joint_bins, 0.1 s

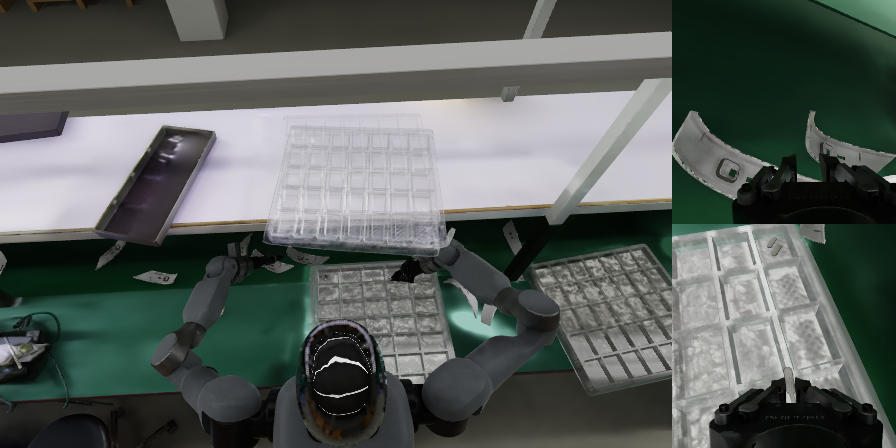R joints 2 35 -65 76 38 -13 -47, 523 -229 70, 15 53 -83, 96 -27 1, 10. L joints 29 -48 17 -58 -77 40 18, 661 212 49, 50 -57 -65, -22 -81 55, 24. Camera -137 3 1429, 56 -2 -83, -6 -100 -2

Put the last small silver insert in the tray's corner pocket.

119 134 139 133 132 116 140 0 128 128 128 128 128 128 128 59
